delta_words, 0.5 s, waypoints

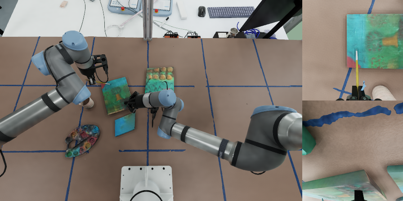R -129 795 269, -74 66 13, -17 0 -99, 0. L -313 721 376, -13 99 -3, 31 1 -95, 5. Camera 829, 2 94 34, 100 -2 0

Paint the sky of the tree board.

R right 1 down 4 near 1 tipright 1 open 1 L left 28 down 1 near 9 tipaway 0 close 5
